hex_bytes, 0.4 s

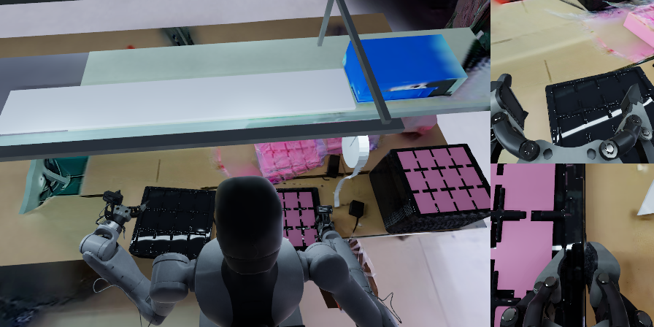R 363 1369 408, -2 66 75, 100 0 3, 20. L -478 1079 418, 29 28 92, 95 1 -30, 121. Camera 1408, -1 88 47, 100 2 0

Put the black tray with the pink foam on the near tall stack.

8438097C1800800800FFF800800800800800800000
